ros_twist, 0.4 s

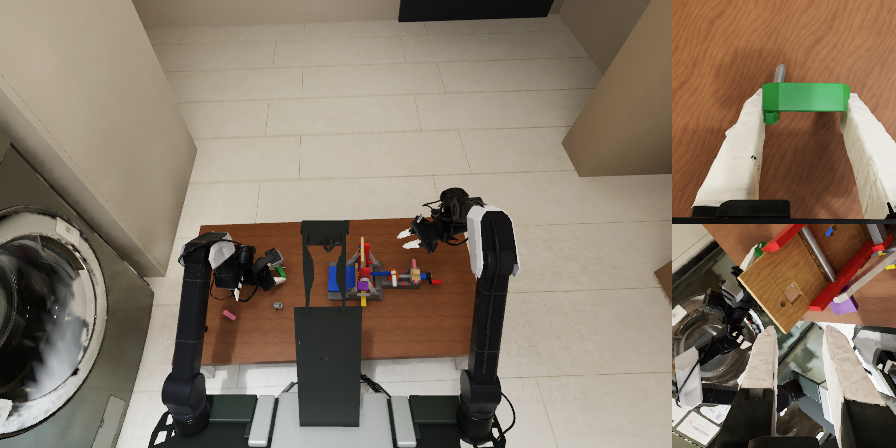R 401 -207 532, 13 72 -68, -58 -50 -64, 27. L 407 186 324, 40 -58 -71, -87 -49 -9, 47. Camera -175 -26 1455, 57 1 -82, 0 -100 -2

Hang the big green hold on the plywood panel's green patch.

right_twist: {linear: {x: 0.000, y: 0.000, z: 0.000}, angular: {x: 0.00, y: 0.00, z: 0.00}}
right_gripper: {position: 0.027}
left_twist: {linear: {x: -0.085, y: -0.116, z: 0.045}, angular: {x: 0.56, y: 0.38, z: -0.26}}
left_gripper: {position: 0.001}
